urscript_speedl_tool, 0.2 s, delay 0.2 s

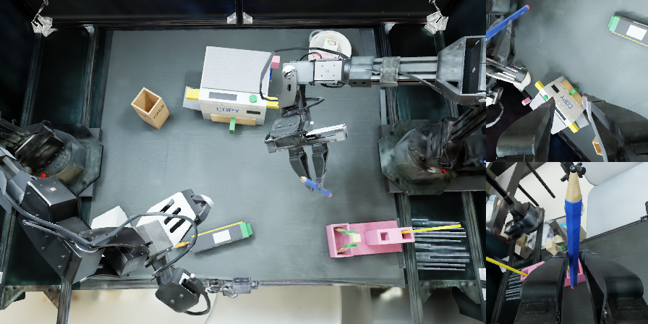R 142 659 124, 20 33 -92, -87 49 -2, 10. L -69 581 69, 54 79 31, -64 61 -45, 29. Camera 906, 0 97 25, 100 0 0

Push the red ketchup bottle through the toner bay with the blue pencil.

speedl(in_tool([0.042, 0.107, 0.004, -0.03, 0.06, 0.32]), a=5) # right
rq_move(255) # right
speedl(in_tool([0.000, 0.000, 0.000, 0.00, 0.00, 0.00]), a=5) # left
rq_move(132) # left
